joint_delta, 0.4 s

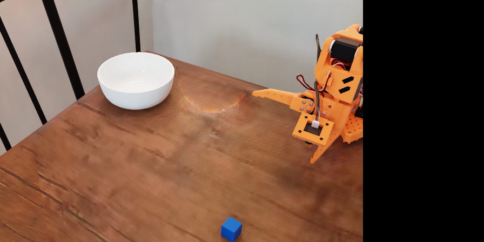R joints 4 -98 86 77 -78, 18 110 38, 4 41 -91, -100 -6 -7, 114. Camera -97 634 485, 41 -68 -61, -86 -52 0

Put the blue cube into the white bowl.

R510903348291496478
